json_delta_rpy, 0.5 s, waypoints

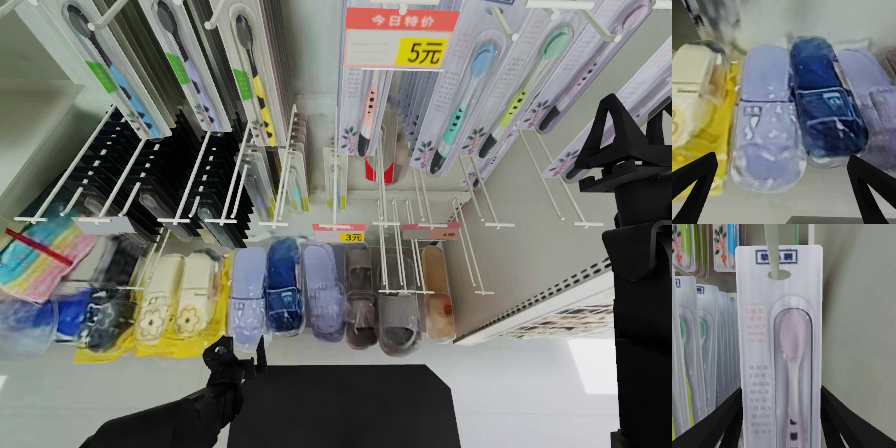R 497 -310 837, 94 -1 33, -1 -100 0, 55. L 353 266 222, 85 0 -53, 0 -100 0, 99. Base. Camera 220 24 1056, 50 -1 -86, -1 -100 0

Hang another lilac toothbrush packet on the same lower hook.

{"right": {"position": {"x": -105.5, "y": 2.6, "z": -10.2}, "rotation": {"roll": -1.2, "pitch": -2.6, "yaw": 1.2}, "grip": 0.46}, "left": {"position": {"x": 0.2, "y": 0.2, "z": 0.1}, "rotation": {"roll": 0.0, "pitch": 0.0, "yaw": 0.1}}}
